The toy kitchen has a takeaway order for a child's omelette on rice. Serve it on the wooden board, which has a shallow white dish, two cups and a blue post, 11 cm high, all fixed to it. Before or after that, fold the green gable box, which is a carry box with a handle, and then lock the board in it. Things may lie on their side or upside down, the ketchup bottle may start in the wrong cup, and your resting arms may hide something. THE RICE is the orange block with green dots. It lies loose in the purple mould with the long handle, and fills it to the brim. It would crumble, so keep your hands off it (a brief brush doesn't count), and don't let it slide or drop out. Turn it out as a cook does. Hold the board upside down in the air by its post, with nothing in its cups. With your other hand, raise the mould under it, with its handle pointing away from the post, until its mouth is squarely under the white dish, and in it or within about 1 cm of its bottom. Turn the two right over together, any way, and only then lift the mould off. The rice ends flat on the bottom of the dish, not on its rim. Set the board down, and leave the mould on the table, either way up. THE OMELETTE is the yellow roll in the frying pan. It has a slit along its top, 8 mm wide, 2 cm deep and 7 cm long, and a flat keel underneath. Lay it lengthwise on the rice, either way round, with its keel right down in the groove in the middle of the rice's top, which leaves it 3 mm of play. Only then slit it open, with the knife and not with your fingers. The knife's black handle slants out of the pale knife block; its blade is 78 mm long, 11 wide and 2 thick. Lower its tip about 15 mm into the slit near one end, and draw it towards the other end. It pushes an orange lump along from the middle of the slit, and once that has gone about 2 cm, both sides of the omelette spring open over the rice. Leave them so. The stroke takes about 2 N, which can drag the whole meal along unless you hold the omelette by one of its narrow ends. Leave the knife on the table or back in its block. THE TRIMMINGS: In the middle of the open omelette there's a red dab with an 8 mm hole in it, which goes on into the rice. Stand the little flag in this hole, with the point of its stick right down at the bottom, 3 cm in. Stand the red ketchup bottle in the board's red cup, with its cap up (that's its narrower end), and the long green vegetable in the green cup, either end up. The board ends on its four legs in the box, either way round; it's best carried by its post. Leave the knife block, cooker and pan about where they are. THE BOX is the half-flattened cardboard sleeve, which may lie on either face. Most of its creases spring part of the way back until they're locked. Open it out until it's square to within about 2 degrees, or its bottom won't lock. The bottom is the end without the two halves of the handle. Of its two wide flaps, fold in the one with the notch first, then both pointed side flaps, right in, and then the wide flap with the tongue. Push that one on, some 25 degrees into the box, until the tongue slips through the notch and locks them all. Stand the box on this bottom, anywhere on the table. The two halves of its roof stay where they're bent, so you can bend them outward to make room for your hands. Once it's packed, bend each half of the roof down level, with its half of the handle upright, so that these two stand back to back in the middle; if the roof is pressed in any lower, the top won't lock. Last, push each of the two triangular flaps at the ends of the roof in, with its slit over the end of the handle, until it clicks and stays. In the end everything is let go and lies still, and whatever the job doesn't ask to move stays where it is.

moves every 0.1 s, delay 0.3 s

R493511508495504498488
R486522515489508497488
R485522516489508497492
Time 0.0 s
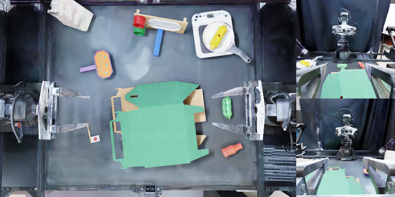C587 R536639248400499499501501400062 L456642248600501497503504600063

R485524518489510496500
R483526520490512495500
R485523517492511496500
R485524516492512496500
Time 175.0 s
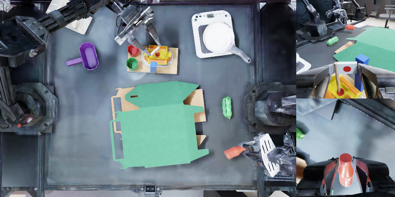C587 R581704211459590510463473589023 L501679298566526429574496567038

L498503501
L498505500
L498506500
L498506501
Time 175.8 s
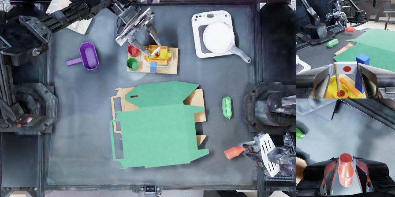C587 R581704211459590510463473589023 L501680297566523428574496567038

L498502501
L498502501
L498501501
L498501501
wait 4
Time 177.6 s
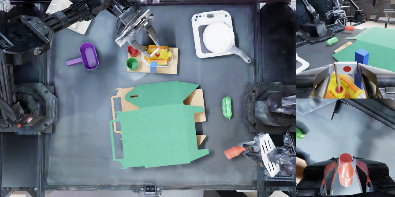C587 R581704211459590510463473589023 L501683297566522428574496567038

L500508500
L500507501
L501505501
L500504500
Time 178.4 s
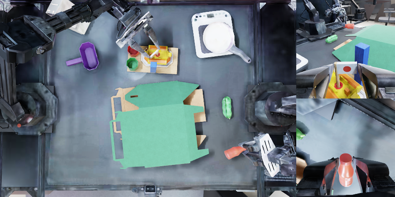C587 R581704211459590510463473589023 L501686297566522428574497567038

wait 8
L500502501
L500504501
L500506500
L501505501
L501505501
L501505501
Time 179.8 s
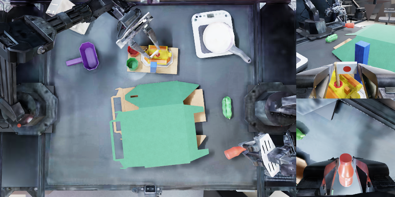C587 R581704211459590510463473589023 L501688297566522428574497567038

L500506500
L501505500
L501505500501501501514
L500505500501501501512
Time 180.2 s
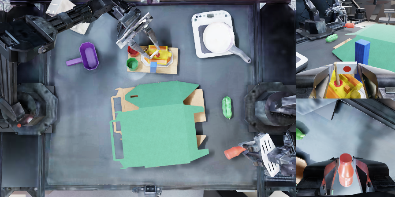C587 R581704211459590510463473589023 L501688297566522428574497567038

L501504500501500501508
L502499500
hold
L501498500
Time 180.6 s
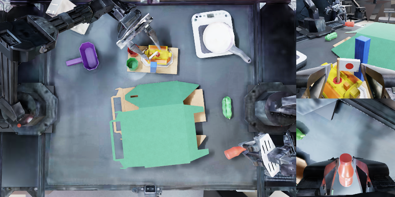C587 R581704211459590510463473589023 L501690297566522428574498567049

hold
hold
hold
hold
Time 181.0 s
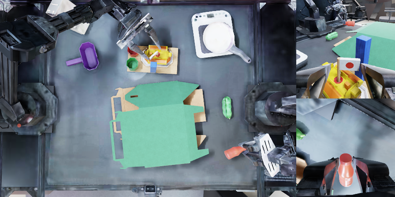C587 R581704211459590510463473589023 L501690298566523429574497567049

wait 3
R493495496497507502490 L490492509
R486490492495515504490 L480485517
R487490492495513503490 L482485518
R484489491495514504490 L490474510503496502500
R481487489493517505490 L496465498505493505500
R477484487492520506490 L498466485504490509460
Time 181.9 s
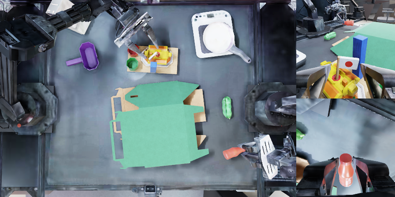C587 R579702210458590512474475593023 L497688301565523428574498567049

R476483488492520506490 L497475479503487513460
R475484489492520507490 L495486476501485515465
R474484489492521507490 L493489476501483514485
R473484490492521507490 L490493476501482514500
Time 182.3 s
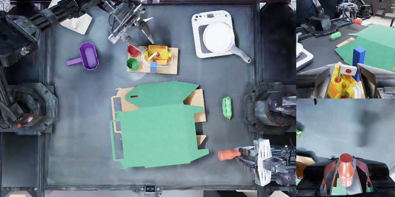C587 R572698207455588515497482598023 L496679299570532437566503575016

R472484491492521507490 L489495476501482514500
R472485492492520507490 L488496475502482512500
R472484493491520508490 L488497475502481511500
R471484494491521508490 L486500474502480510500
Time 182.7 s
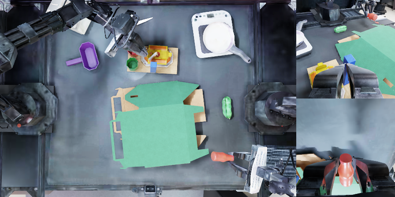C587 R564694204453586519523491597023 L493675291575546453547513587000

R471484495492521508490 L485502473502479510500
R470484496492521508490 L483503472502478508500
R470484497492520509490 L481505471503478506500
R470485498492520509490 L479507469502478503500
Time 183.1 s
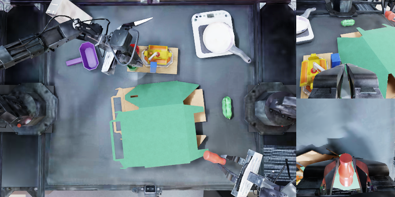C587 R555690203451584524547502588023 L489673282578556472523516596000

R470484499492520510490 L478508468502478501500
R479488499494513507490 L484509479502485501500
R480488499494512507490 L484509479502488499500
R478487499493514507490 L481511477500486497500
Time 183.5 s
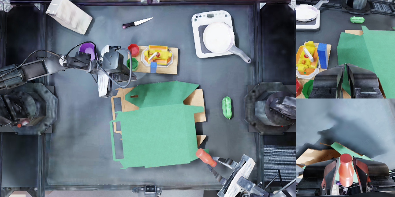C587 R545687202450581530567514573023 L483673271580560494496515599000

R479487500494513507490 L483510476500488497500
R478487502494513508490 L481513474500489496500
R477487503493515508490 L478516475500488495500
R479488503494513507490 L480515478501490495500
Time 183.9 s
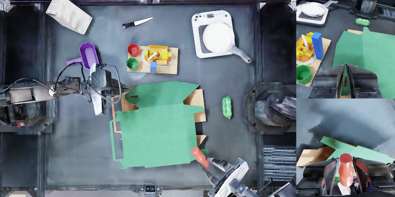C587 R540685203450580533575521563023 L479673263583556505483516597000

R478487503494514508490 L480515476503493493500
R476486503493515509490 L478516477503494492500
R478486503494513508490 L481515479503496493500
R478487505494513509490 L480517477505500492500
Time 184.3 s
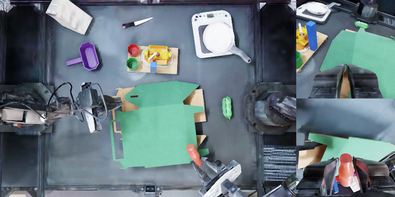C587 R534683204450578537582530549023 L473676253586550515472521594000

R477486506494514510490 L478520477506500491500
R479487505494512509490 L481518479506502492500
R478487506494513509490 L479519478509506492500
R476486508493515510490 L477523480511507491500
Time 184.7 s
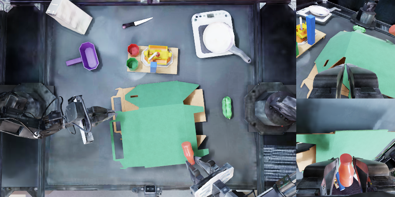C587 R527681206450576541586539533023 L466679245590539519469525592000

R479486507494513509490 L479520481512507492500
R477485509494514510490 L478524484515510493500
R474484510493517512490 L477529489518512494500
R479485507495513510490 L482522495516509496500
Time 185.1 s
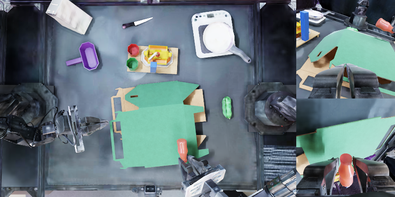C587 R520680209451574546586548515023 L459685235595526515478523595000

R478486510495513510490 L496520501515507500500
R476485512494515512490 L509523511514504503500
R472484517493519514490 L508519513510501503500
R471483520493520515490 L503511509506500501500
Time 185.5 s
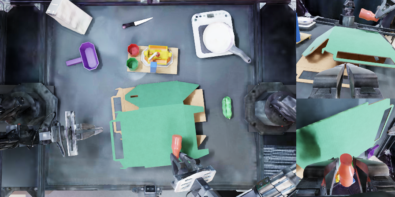C587 R515678212452572550583555500023 L455691231598519509488512599000

R471483519493519515490 L498505502503502500500
R471483519493519515490 L498503501503502500500
R473483521494519516490 L497503502
R474483523494519517490 L497503503503501501500
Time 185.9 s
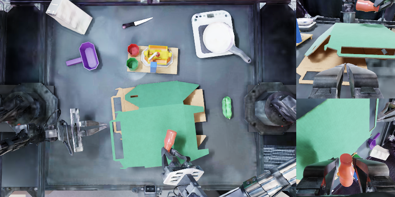C587 R507677217454569556573565480023 L457696234597520510489503599000

R474483524494519517490 L497503503
R474483525494519517490 L498502502
R475482526495519517490 L498501503
R476482527495519517490 L499501502
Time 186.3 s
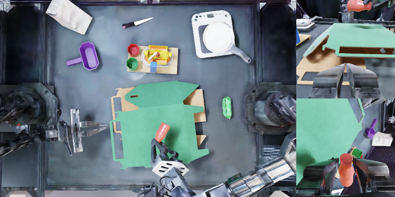C587 R498676225458566563553574459023 L457696233598520509490502599000

R477482528496519518490 L499501502
R478483529496518518490
R480482528497517517490
R482482524497515516490
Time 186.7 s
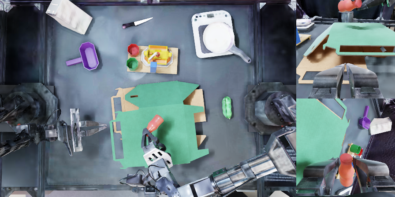C587 R491675233462563568533578447023 L457696234598520509491501600000

R485482520497512514490
R490483512498507510490
R492482510498506510490
R492483511499506510490
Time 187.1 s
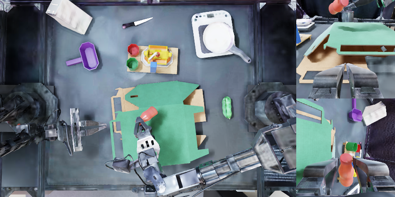C587 R486674241467559573510579440023 L457697234597520509490501600000

R492483512499506509490
R493482512499506509490
R494482512499506509490
R494483511499506509490
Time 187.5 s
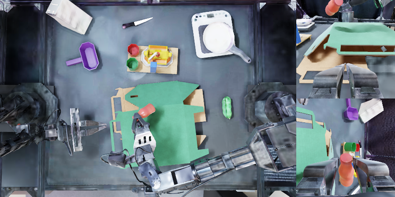C587 R484674245469558575500579439023 L457697234597520509490501600000

R493482511499506509490
R494483508499504508490
R495482506499502507490
R497483504499501506490
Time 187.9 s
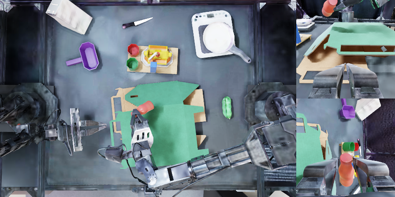C587 R482674248471557577493579439023 L457696234597520509490501600000

R497483503499501506490
R497483503500501505490
R497482503500501505490
R498484502499500504490
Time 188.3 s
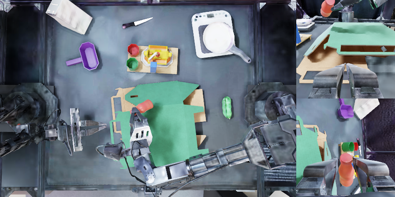C587 R482674248471557577491579439023 L457696234597520509490501600000

R499488502499500504490
R499489501499500503490
R500493500
R500497499
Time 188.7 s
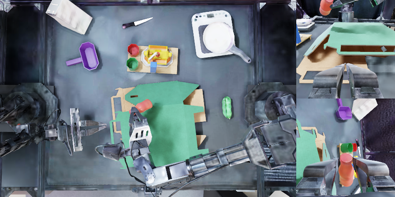C587 R482672249470556577489578439023 L457696234597520509490501600000

hold
hold
hold
hold
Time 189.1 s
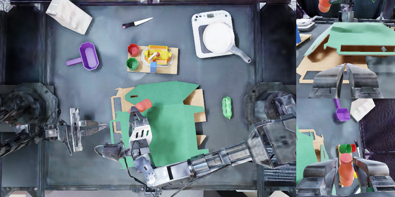C587 R481670249469556577487578438023 L457696234597520509490501600000

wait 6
R495500511499506505490
R491500522499513511490
R489502531499517514490
R489507536500518513490
R490508535501518513490
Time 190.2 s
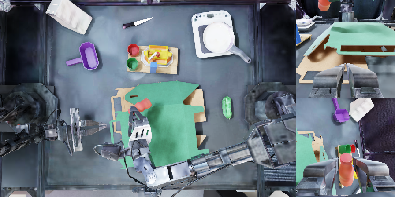C587 R481668250469556577482576438023 L457696234597520509490501600000

R491508534501518513490
R492508534501517513490
R492508535501517514490
R494509535502517514490
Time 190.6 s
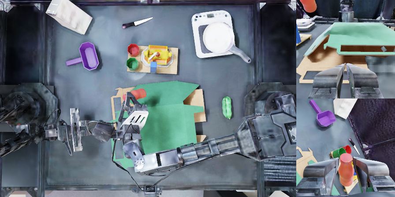C587 R477667262477552582455569443023 L457696234597520509490501600000

R496509536502517514490
R497509536503517514490
R498509537503517514490
R500511537503517513490
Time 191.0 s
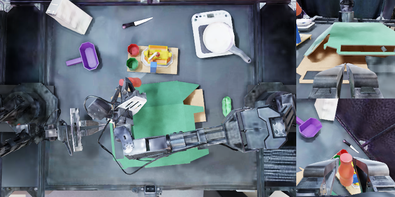C587 R475668274485548586432558455023 L457696234597520509490501600000

R501510537503517514490
R503511537504517514490
R503510538504517514490
R505511538505516513490
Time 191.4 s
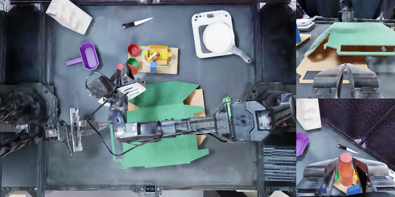C587 R475669288495544589413542475023 L457696234597520509490501600000

R506511538506516513490
R508513537506516513490
R509514537506516513490
R510515536506516513490
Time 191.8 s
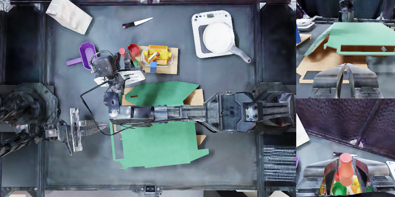C587 R476670300505540591403524495023 L457696234597520509490501600000

R511515532506514511490
R509514526505511508490
R506516517504508504490
R504518511502505502490
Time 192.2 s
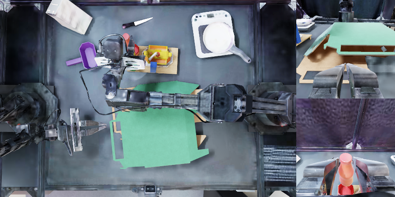C587 R479672311515537592401508512023 L457696234597520509490501600000

R503519507502504500490
R503518507502503499490
R503516506502502499490
R503515506501502500490
